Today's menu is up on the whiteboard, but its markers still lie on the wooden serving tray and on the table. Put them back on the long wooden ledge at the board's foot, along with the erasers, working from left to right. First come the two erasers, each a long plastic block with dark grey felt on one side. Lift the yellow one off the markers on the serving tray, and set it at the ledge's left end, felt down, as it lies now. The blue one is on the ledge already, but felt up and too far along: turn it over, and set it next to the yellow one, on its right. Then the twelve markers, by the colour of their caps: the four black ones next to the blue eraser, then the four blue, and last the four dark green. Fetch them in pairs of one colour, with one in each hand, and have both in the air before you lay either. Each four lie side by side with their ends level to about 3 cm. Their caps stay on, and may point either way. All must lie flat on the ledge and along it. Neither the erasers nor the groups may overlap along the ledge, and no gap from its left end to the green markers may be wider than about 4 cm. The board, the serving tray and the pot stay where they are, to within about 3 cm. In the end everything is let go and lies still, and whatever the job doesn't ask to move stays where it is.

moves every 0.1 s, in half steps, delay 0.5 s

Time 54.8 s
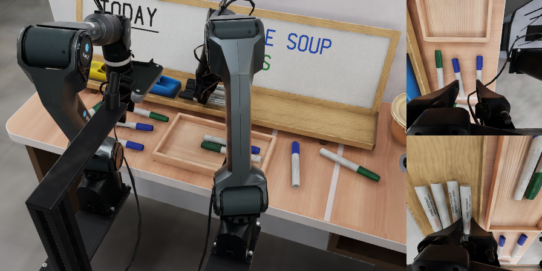C542 R503679479486599505468501405015 L455672454501600502467502406036

R503486492 L500500490
R510462487 L500500490
R517442480498500498500 L500500490
R527438460499500494500 L499500492
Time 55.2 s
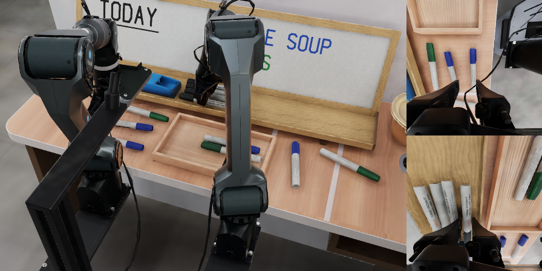C542 R503680479486599505468500405022 L450672452501600503467503406036

R537446445497502491500 L499500496
R545466430496502489500
R547480422494502489500
R547488420494502489500
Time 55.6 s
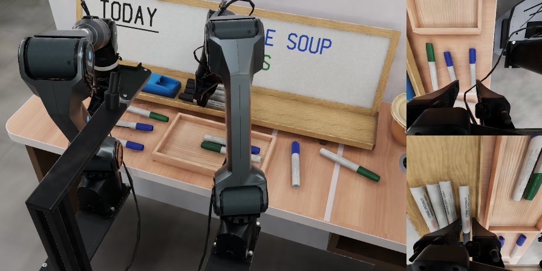C542 R503679477486599504468499405022 L450672452501600503466503406036

R545490420496502489500
R533492446497502491500
R532494452497500491500
R531494456499500492500
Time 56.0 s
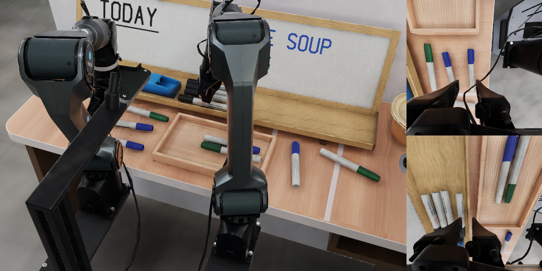C542 R507671469489599504468500405022 L450672451501600501466502406036

R531494454499500492500
R529494460499502492500
R525494468499502492500
R522494473499500492500
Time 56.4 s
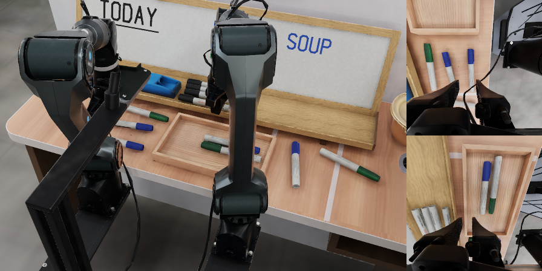C542 R512670458493600501467499406022 L450672451501600501466502406036

R520494479501500494500
R517494484
R517496484499502494500
R517496484499502494500
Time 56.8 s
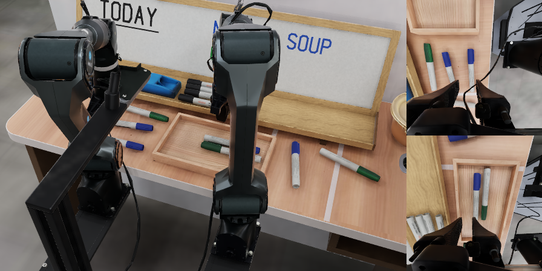C542 R515670451496600500466499406022 L450672451501600501466502406036

R517496482499502492500
R517494482499502492500
R514494488499500494500
R509496491
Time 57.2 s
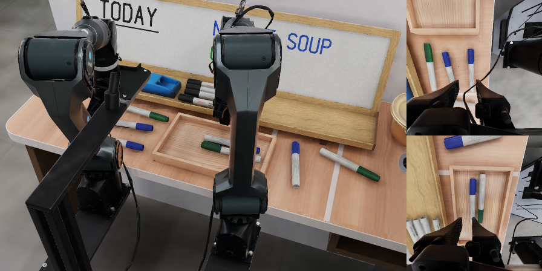C542 R516670448498600500466499406022 L450672451501600501466502406036

R507496493
R507496493
R507496493
R507496493
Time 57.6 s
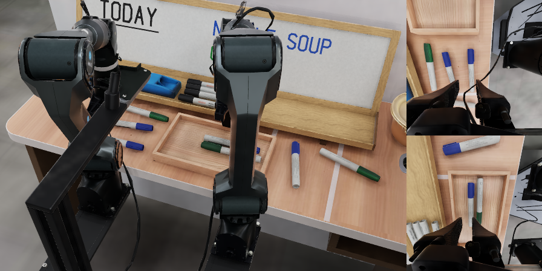C542 R518670446500600500465500406022 L450672451501600501466502406036

R505496495
R503498494
R503498496
hold
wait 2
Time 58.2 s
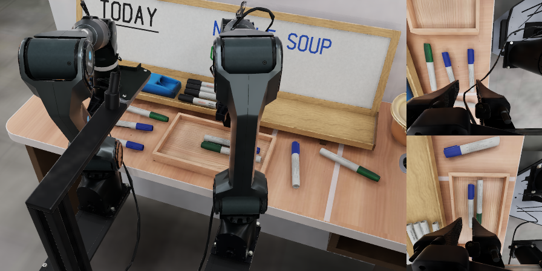C542 R518669446501600500466500406022 L450672451501600501466502406036

hold
R502512498 L501512496
R502524498 L499524494500498500500
R504548499 L499550494
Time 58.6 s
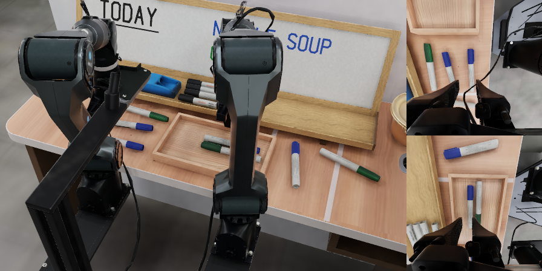C542 R519669445502600499466500406022 L450672451501600501466502406036

R506568501 L499570496502496500500
R505576505 L500572500
R503572507 L499568504
R500558510 L499554508
R501548508 L499546506
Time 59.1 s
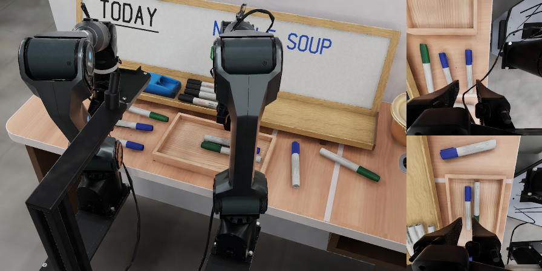C542 R519670444502600497466498406022 L450673449501600500466500406036

R501532508 L499528506502498498490
R501520506 L499516504502498498490
R501512506 L500508502500498500495
R501510506 L502506500
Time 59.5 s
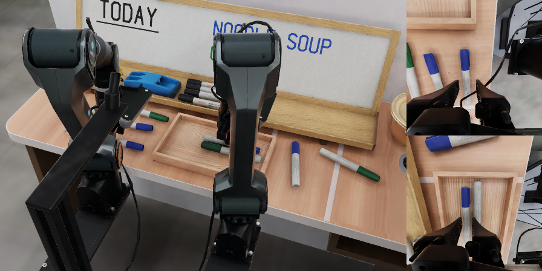C542 R519681443502600498465499406022 L450684448501600500467501406036

R499510504 L502506500
R500508502 L500506500
R500504502500498500478 L500506500502500500473
R500504502500498500478 L500504500500500500473
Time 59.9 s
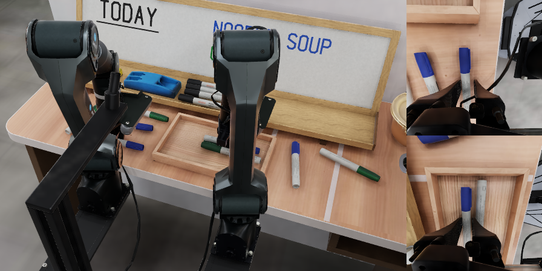C542 R520686443502600499465500406022 L450689449501600501468502405028

R500504500500498500485 L500502498500500500485
R500504498500500500485 L500500498500500500485
R500492498498500500485 L500490498500500500485
R498480498 L500482498
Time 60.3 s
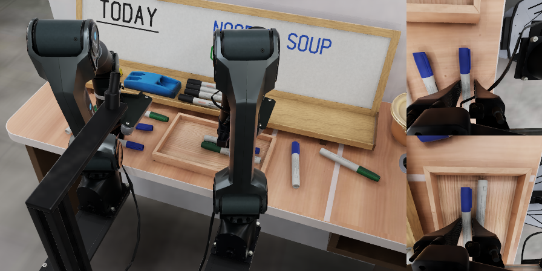C542 R520686444502600499465500406019 L450689449501600501468501405022

R502454502502500500490 L502458500
R505428509509500497490 L504438503504500499490
R518418529515500496490 L517430505507502497490
R530422543517500495490 L532430505509502497490
R542438557517498493490 L550440506509500495490
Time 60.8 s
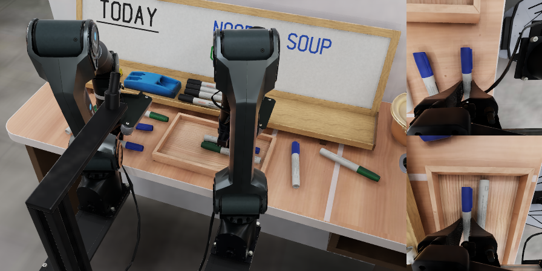C542 R520686444502600499466500406016 L450689449501600501468501405016

R547450562517498493490 L560446507509500495490
R550464567517498493490 L568456507509498495490
R552476569517498493490 L574462508509498495490
R551482573517498493490 L576470508509498495490
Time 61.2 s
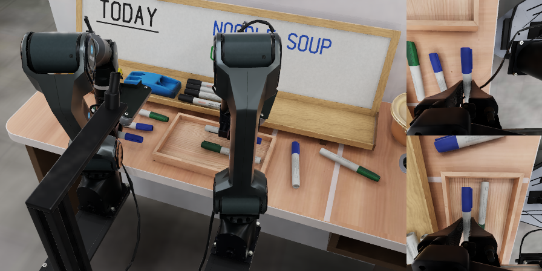C542 R521678446503600503466504406016 L451681449502600503468503405016

R552484579519498493490 L575474510511498496490
R549484577521498493490 L567480511511498498490
R544484568519498493490 L559482513511498498490
R538482557517498495490 L549486512509500497490
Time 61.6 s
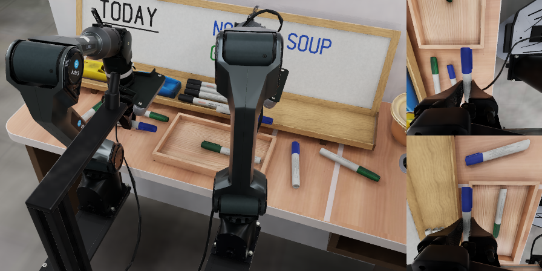C542 R528673456506599511467512407016 L461673450504600507467508406016

R531482549515498494490 L542486515511500498490
R526482543515498494490 L536488514511500498490
R520482538515500496490 L530488515509500497490
R519482531513500496490 L526488514509500495490
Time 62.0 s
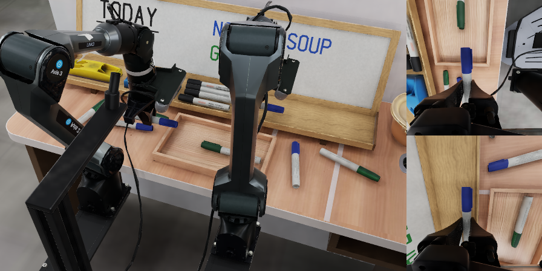C542 R536673466508598518468520408016 L472670449506599510467512406016

R514482527511500496490 L520490511509502497490
R512480524511500496490 L520490511509502497490
R512480526513498496490 L520490511509502497490
R514480527515498494490 L522488514509502495490
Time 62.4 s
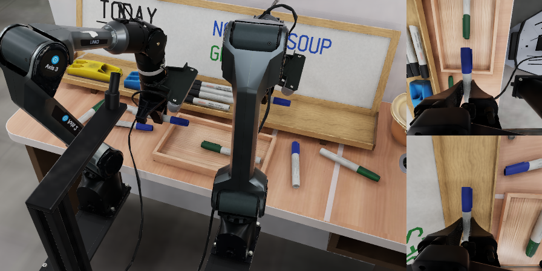C542 R540673472510597523469525408016 L478670450506599513468514406016

R516480527515498494490 L522488514509502495490
R511482522511500496490 L518490513509500497490
R508486513507500497490 L515490510507500497490
R505486509 L511492510507500497490
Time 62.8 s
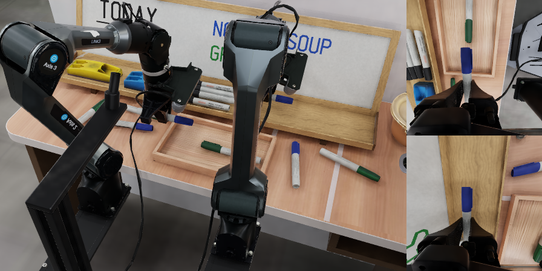C542 R542674475511596526469529409016 L480669450507599514468516407016

R505484509506500499490 L510490512507502497490
R505484509506500499490 L511490510
R505484509506500499490 L509492509
R501484508 L507492507
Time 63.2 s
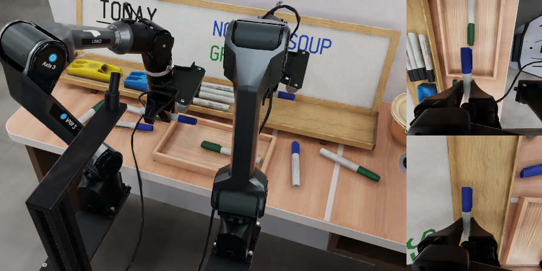C542 R544673478512594531470534411015 L482669450508598516468518407016

R501486508 L505494507
R501488506 L504496503
R499488504
R500492502
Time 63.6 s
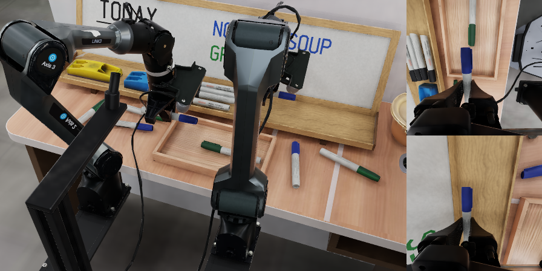C542 R544673478513594531470534411015 L483669451508598517468519407016

R500496502
hold
hold
hold
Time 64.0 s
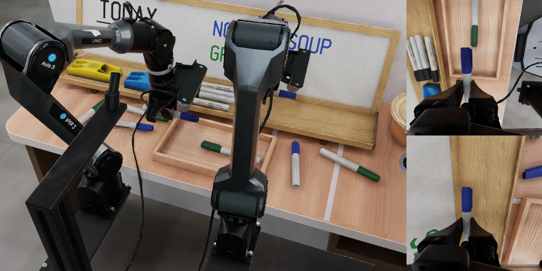C542 R545672478513594533471535411015 L484668452509598519467521408016

R500510502
R501520504
R504534511
R504550513
R504556511
R503552507
R502540500
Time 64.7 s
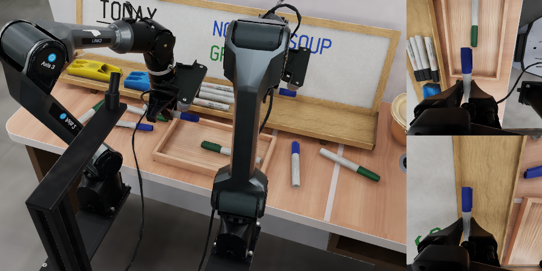C542 R545671479513593534471537412015 L484668452509598519467521408016

R501528496
R499522494494500499514 L509500506
R499520492494500499507 L519500509
R497518491 L542502517
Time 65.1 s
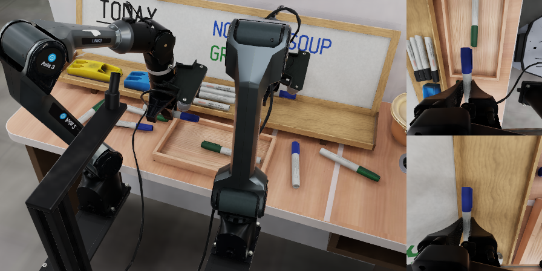C542 R545676482513593536471538412015 L484668452509598519467521408016

R497516491 L561504524497500504490
R496506487 L572506530
R494494485 L574506530
R500472472494492499500 L574506530
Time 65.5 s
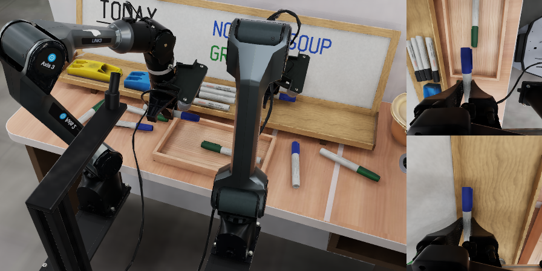C542 R546678483513593536470538412021 L484667452509598519467521408016

R505452458492486497500 L574506530
R519452444489476494500 L574506530497498504490
R536464437487470494500 L573508528
R547478433485466494500 L571508525495498505490
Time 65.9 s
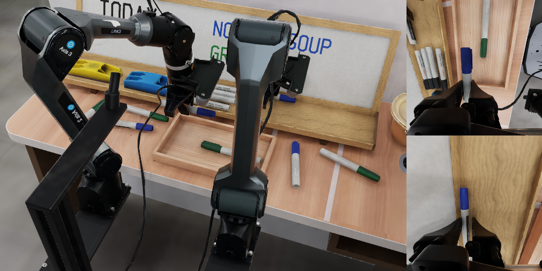C542 R546679483514593535470538412022 L495667456509598519467521408016

R551486431485466494500 L567508525495498505490
R551492433485466494507 L567508525495498505490
R553494435485464496507 L567508525497500506490
R553496435485464496507 L567510525497500508490
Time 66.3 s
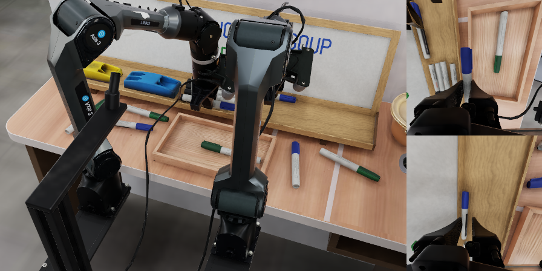C542 R547673479514593534477536410022 L507667461509598519467521408016

R552496437487464494500 L565512524495500507490
R554492440489464494506 L565514524495498507490
R554490442489464494500 L565516524495498507490
R554490442489464494500 L561526524497498506490
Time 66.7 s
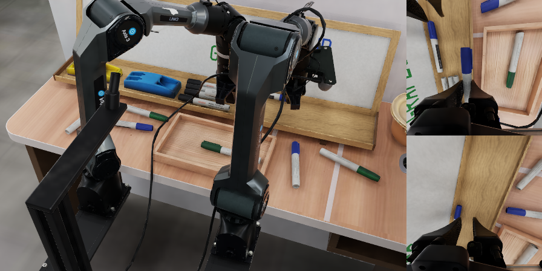C542 R557669469512595530496531405025 L520668467509598519468521408016

R553488446489464494500 L557534523497500506490
R546490453489464494500 L536546518497500506490
R541492458489464494500 L517554511497500506490
R532496467487464494500 L501550506497500506490
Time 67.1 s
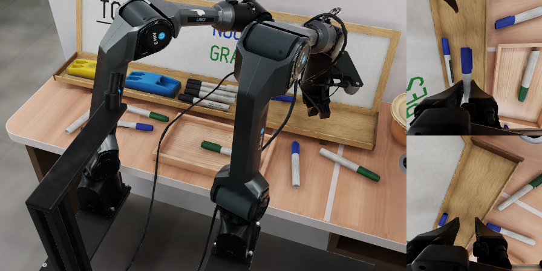C542 R569669458510597524518522404034 L535669473508598519467521408016

R525500470487464494500 L501544506
R515502480488476496500 L497532504
R506502487492486499500 L494524501
R501500492496494501500 L492518501497498504514
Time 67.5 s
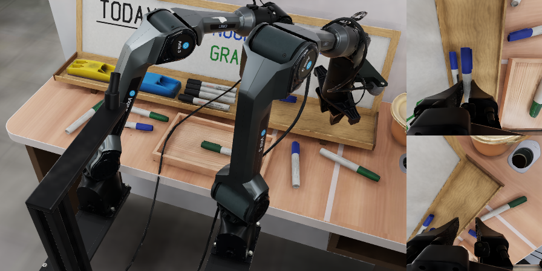C542 R578668450509597521537516408035 L544674476506598518467519408016

R501500494 L490516500497498504507
R501500496 L490514500
L492512501
R489502492498494502500 L492496497
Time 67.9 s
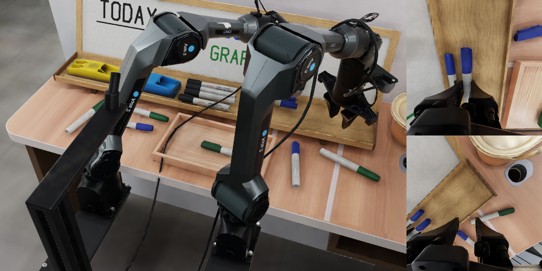C542 R582668446509598518552511415035 L545679477506598518467519408016

R481502489496488501500 L495480495
R465506480494474501500 L481458491
R448506472492462501500 L472436487498498500500
R437508466490454500500 L447438488
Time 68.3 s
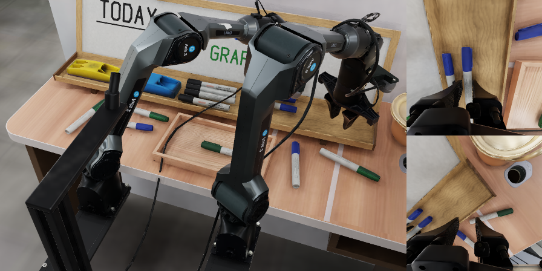C542 R582668446509598517553510416035 L545680477506598517467518408023

R432508467490450500500 L428454485496498501500
R432508467490450500500 L413476486493498503500
R435506465488450500500 L411486486491498503500
R437506466488450500500 L415490487492498501500
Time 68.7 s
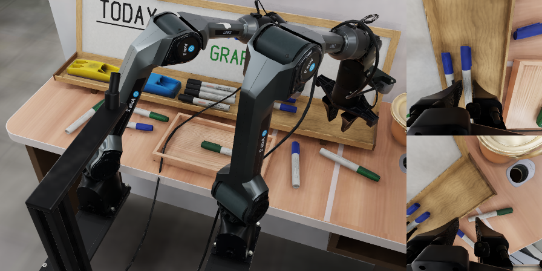C542 R580668444507599516560508420035 L544678476505598517467518407023

R441506466488450502500 L419492487494498497500
R448506472489450502500 L421494490496498497504
R453506474489450502500 L421494490496498497500
R461504478490450500500 L421494490496500497505
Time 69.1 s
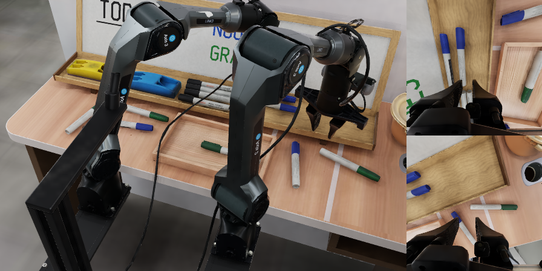C542 R570670439503599512579505439035 L532671474503599516468516406023

R467504481490450500500 L421496490496500497500
R478502486492466501500 L421496490494500497500
R487502490496482499500 L421496490
R491500493498492500500 L419496489494498497505
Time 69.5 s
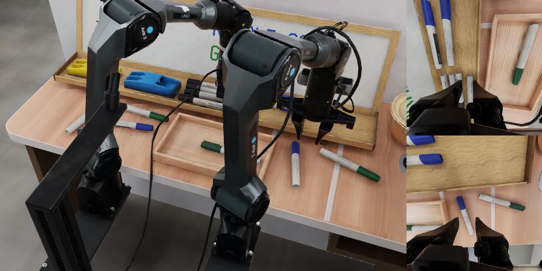C542 R562671435499600507591503459035 L518671473501599513470512405024

R493500493 L419498489496498497505
R493500495 L419498489496498497505
R493500495 L421498490496500497500
R494500497 L421498488496500497500
